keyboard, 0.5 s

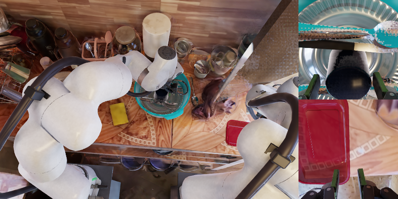R 533 1035 313, -2 100 -9, 15 9 99, 34. L 67 1035 457, -1 100 -2, 97 1 -23, 85. Camera 1150, 1 93 37, 100 -1 0

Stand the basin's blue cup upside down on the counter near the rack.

L> x40
